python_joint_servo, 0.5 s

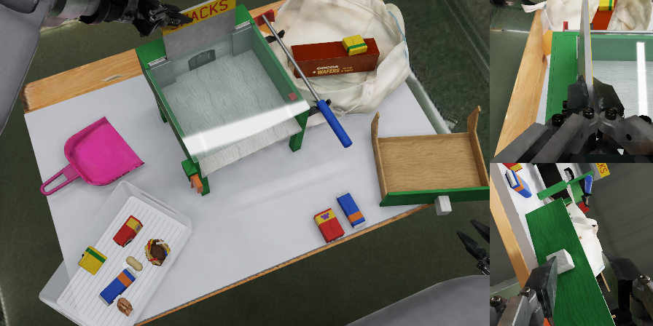R joints 57 -49 -142 79 -64 37 72, 187 -422 66, 93 37 2, 9 -29 95, 43. L joints -31 -75 72 -45 -64 14 58, 671 -71 259, 8 -74 -66, -100 -10 0, 5. Camera 107 48 979, 36 -14 -92, -37 -93 0
right.servo_j([0.991, -0.853, -2.478, 1.378, -1.118, 0.646, 1.253])
right.gripper.move(0.043)
left.servo_j([-0.546, -1.307, 1.248, -0.790, -1.119, 0.239, 1.015])
left.gripper.move(0.005)

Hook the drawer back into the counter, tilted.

right.servo_j([1.084, -0.833, -2.519, 1.273, -1.222, 0.488, 1.315])
right.gripper.move(0.044)
left.gripper.move(0.000)
